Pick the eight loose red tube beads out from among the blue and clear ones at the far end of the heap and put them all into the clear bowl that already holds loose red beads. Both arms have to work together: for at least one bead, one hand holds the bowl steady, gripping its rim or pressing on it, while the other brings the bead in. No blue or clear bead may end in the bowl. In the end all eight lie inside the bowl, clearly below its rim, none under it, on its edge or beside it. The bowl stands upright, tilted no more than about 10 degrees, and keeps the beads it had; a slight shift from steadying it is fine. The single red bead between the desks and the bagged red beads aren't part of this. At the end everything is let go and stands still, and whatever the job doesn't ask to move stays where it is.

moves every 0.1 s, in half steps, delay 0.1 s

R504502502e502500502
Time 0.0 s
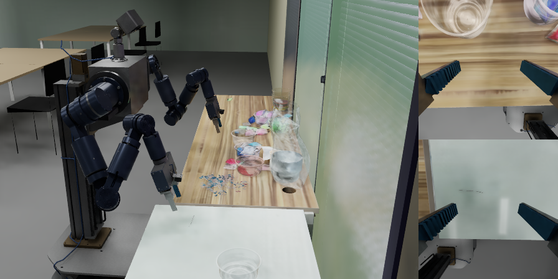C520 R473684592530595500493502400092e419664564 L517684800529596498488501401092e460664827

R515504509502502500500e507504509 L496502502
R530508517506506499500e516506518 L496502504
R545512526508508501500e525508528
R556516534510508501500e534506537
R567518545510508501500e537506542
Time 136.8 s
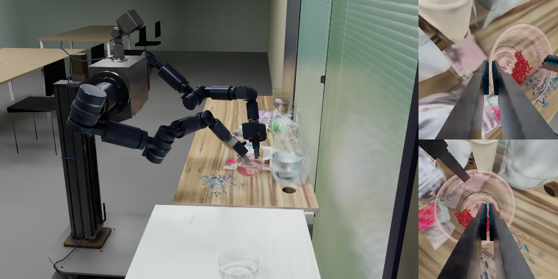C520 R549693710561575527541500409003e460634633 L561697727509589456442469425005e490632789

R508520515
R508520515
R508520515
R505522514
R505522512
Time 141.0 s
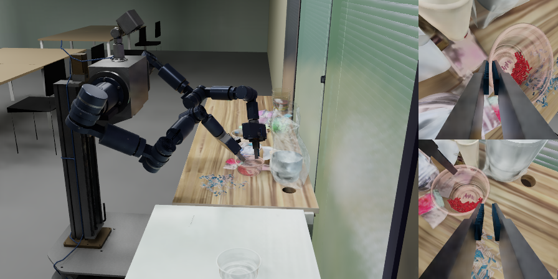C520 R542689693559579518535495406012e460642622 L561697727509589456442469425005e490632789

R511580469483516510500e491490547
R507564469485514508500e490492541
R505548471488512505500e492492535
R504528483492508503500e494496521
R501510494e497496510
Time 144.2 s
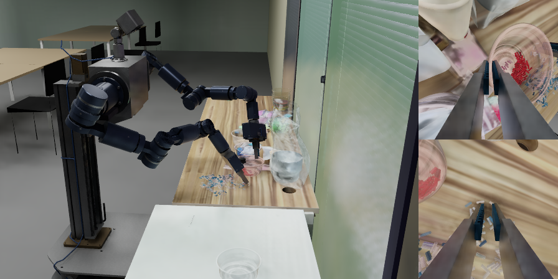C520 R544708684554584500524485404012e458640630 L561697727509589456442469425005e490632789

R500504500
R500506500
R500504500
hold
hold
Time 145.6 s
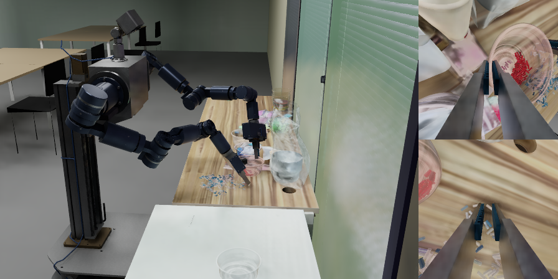C520 R546708683555584500523485404012e458640630 L561697727509589456442469425005e490632789

R502500498
R502500496
R502500496
R502500496
R502500496
R502500496
hold
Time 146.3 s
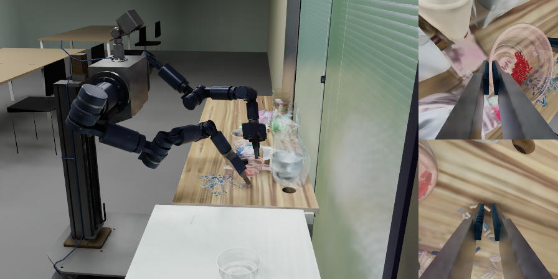C520 R547708682555584500524485404012e459640629 L561697727509589456442469425005e490632789

hold
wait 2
R502500496
R503500490
R503500488
R501500486
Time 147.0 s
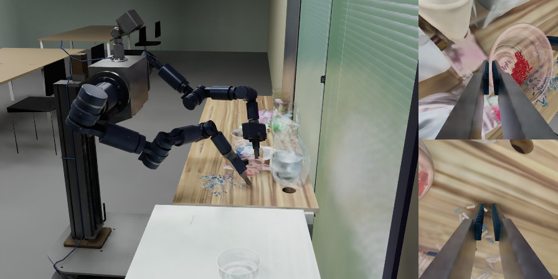C520 R547708680555584500524485404012e459640627 L561697727509589456442469425005e490632789

R501500486
R501500486
R501500488
R503500488
R503500488
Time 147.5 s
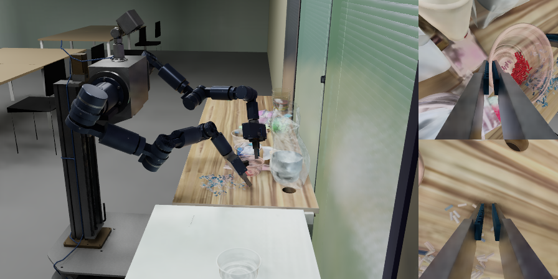C520 R547708677555584500524485404012e459641624 L561697727509589456442469425005e490632789

R503500486
R501490492
R500480498
R498488504503498508500
R496500504506496516500
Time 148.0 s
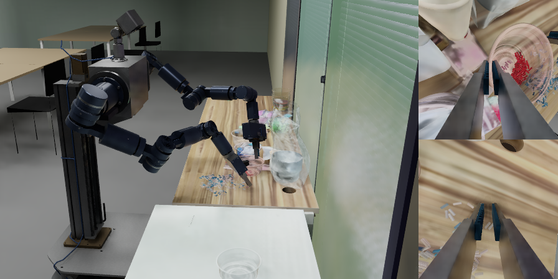C520 R547707675552586501525486404012e460640622 L561697727509589456442469425005e490632789

R496502504505496514500
R497502506503496514500
R497502506503498514500
R499500506503498512500
R498500504503498510500
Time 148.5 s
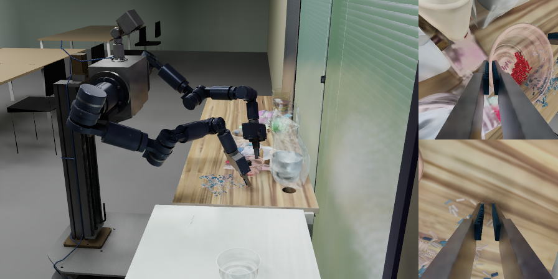C520 R546707676540592505530493405012e463635626 L561697727509589456442469425005e490632789

R499500506503498510500
R497500506503498512500
R497500506505498512500
R499500506505496512500
R498496504503498506500
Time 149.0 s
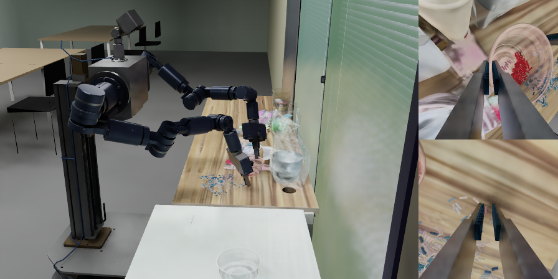C520 R546708677529595509533499406012e463629632 L561697727509589456442469425005e490632789

R499490506
R502494500e500492504
hold
hold
hold
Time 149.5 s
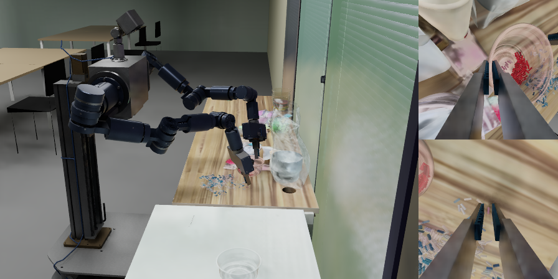C520 R546706678530595510533500406012e463627634 L561697727509589456442469425005e490632789

hold
R498506498
R498512498
R498514500e495496513
R498514500
R498508500
R500506500e497490514
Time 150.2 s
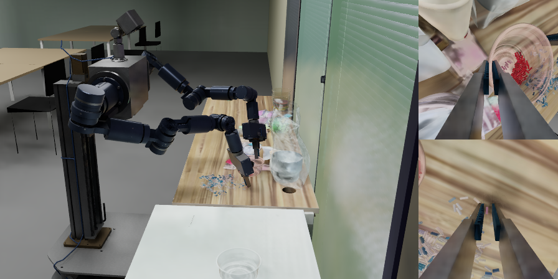C520 R545709677530595510533500405012e463628634 L561697727509589456442469425005e490632789

R500508500e496488521
R500506502e496488517
R500504502e497486514
R500500500500500500493e499488510
R500500500500500500493e499492508
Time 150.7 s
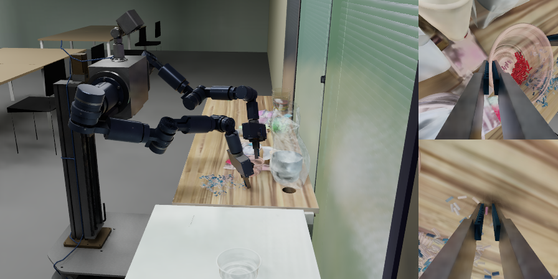C520 R545710678530595510533500406004e462627636 L561697727509589456442469425005e490632789

Re499490510
Re499490508
Re499492508
Re499492508
R500494500e502492500
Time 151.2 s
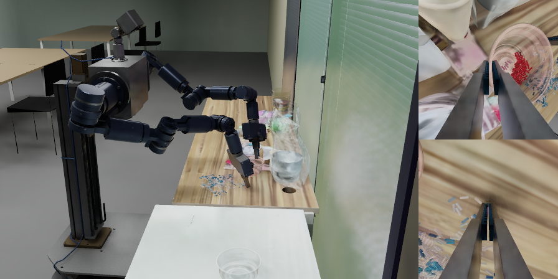C520 R545710678530595510533500406003e463627635 L561697727509589456442469425005e490632789

R500488500e507492491
R499484506e508488495
R495480513
R497486508
hold
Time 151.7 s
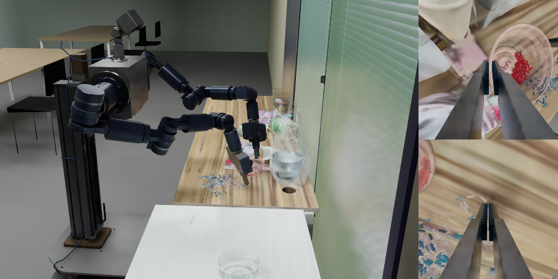C520 R544707680529595511533500406003e463627634 L561697727509589456442469425005e490632789

hold
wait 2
R504496504500500498500e498498504
R513488511499500492500e501504494
R523476524500498482500e504514478
R526464536504494476500e504524463
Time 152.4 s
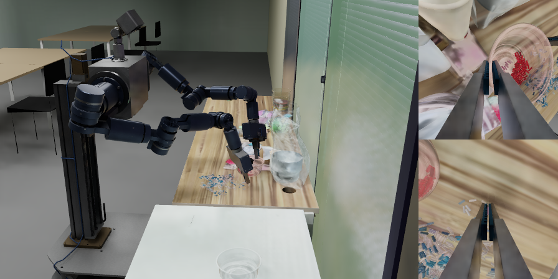C520 R548703682536593510533497406002e464628632 L561697727509589456442469425005e490632789

R525452544507492471500e504528457
R516442555511492469500e502528458
R504440556515492470500e502526458
R495444551515492474500e500522462
R490452541512492481500e499516472
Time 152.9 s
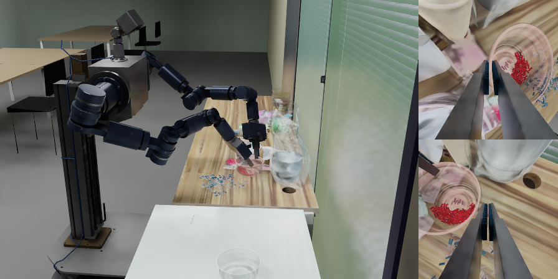C520 R550690695557579522538498408002e465633623 L561697727509589456442469425005e490632789

R491470525507496487500e498510484
R497490508e499504494
hold
hold
hold
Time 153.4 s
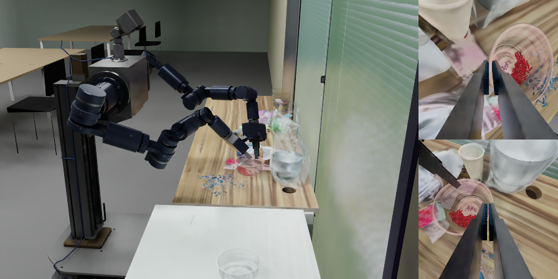C520 R549685700562574527540499408002e464635621 L561697727509589456442469425005e490632789

hold
R501508508
R502518516
R502520518
R502518518
R504518520e485512530
R504518520e483512530
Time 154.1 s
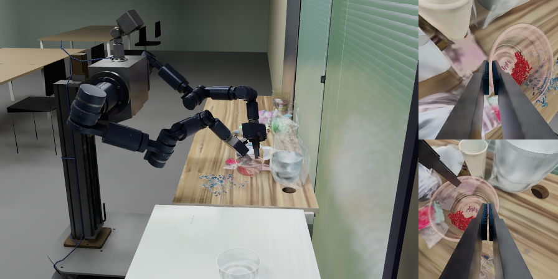C520 R550690704562574526540499408002e463635625 L561697727509589456442469425005e490632789

R500520520
R500520520
R502520520
R502518520
R502518520
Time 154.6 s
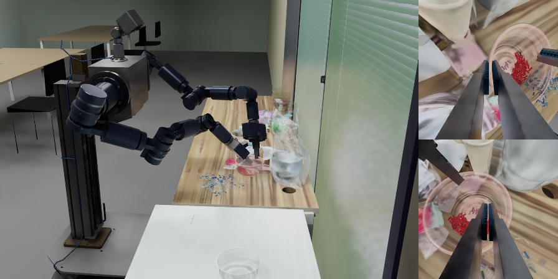C520 R551695709562573526540499408002e459636634 L561697727509589456442469425005e490632789

R502518518
R502518520
R502520520
R500518520
R499508512502498500509
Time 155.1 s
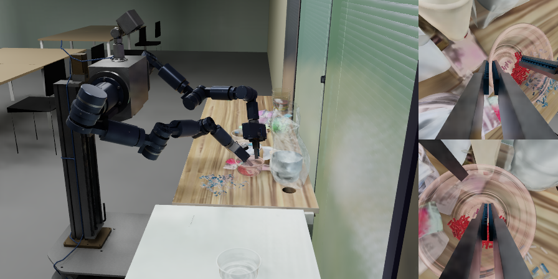C520 R552700713562574526540499408002e455634642 L561697727509589456442469425005e490632789

R499502506500500502509
Re501494506
Re505500493
Re503506492
Re501508494
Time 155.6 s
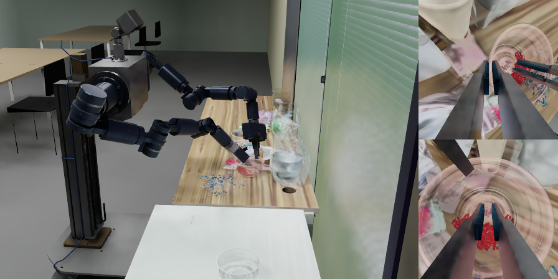C520 R551701715562574527540500409011e455633644 L561697727509589456442469425005e490632789

R498488496e511510475
R493478493e522510458
R497480490
R495480492 L500500500500500500519
R493478493 L500500500500500500519
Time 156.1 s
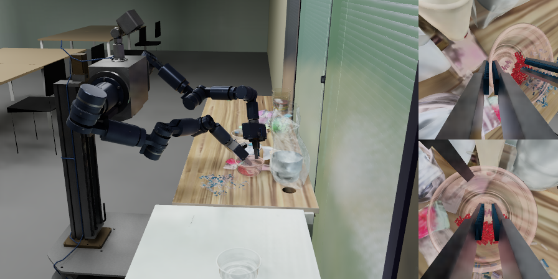C520 R550697714561574527541500409011e457633639 L561697727509589456442469425012e490632789

R493480495 L500500500500500500505
R495486494 L500490504
R493488495 L499478510
R493486495 L497476512
R495488494 L497476512
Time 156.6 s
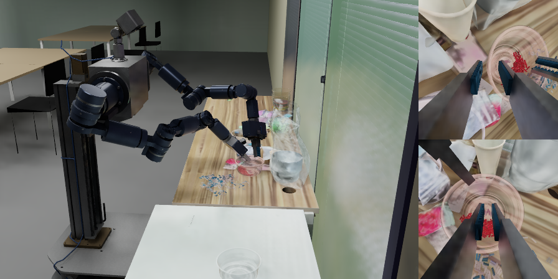C520 R548691712561574527541500409011e460633634 L561693729509590456441470425024e490632790

R496494496 L499484506
R496494496 L499486508
R494488497 L497478512
R493488495 L497476512
R493488495e499510492 L497476510
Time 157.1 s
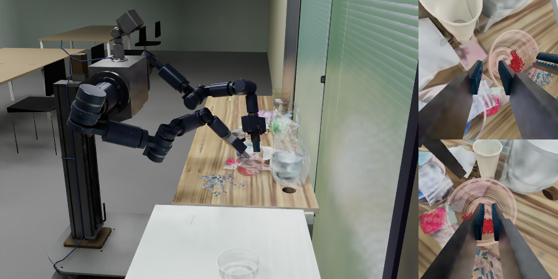C520 R548688711561574527540500409011e461633632 L560688731509590457441470425024e491632792

R496494496e496512496 L499484508
R496502500 L498496504
R494504503
R496504500
R498504500
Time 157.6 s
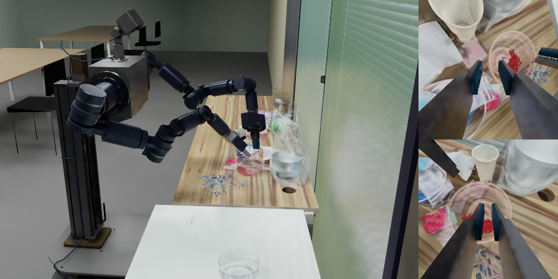C520 R548686710562574527540500408011e461634631 L560686732509590456441470425024e491632794

R498504502
hold
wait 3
R496502496e499506492
R488504485500500504500e501512486
R481506470499502508500e500516478
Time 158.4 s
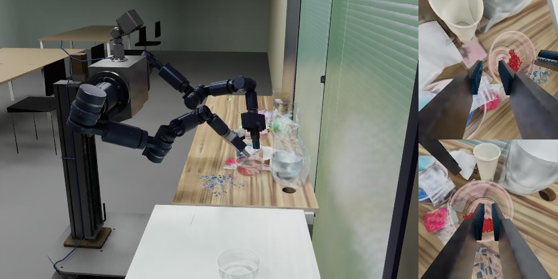C520 R546686709561575527541500409011e461635629 L560686732509590456441470425024e491632794

R475506454497504512500e499522474
R468504439495504515500e497528466
R464500423495504515500e494534458
R464494405496506517500e489538453
R462488389496508517500e485540451
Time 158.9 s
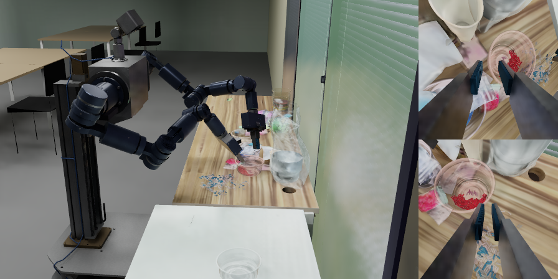C520 R538686694552582523538502407011e460642621 L560686732509590456441470425024e491632794

R459486374496510517500e481542448
R457486360495510515500e477542448
R454486350493512515500e475540448
R448488347493514515500e473536451
R444488351495514511500e469536453
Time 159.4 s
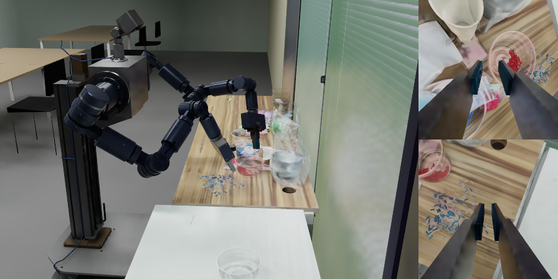C520 R525682653540591513528501404011e453653607 L560686732509590456441470425024e491632794

R443492361497514510500e469532457
R445496377497512510500e474524464
R449496399497512508500e477520472
R460498428497508506500e484514480
R478500458e491508487
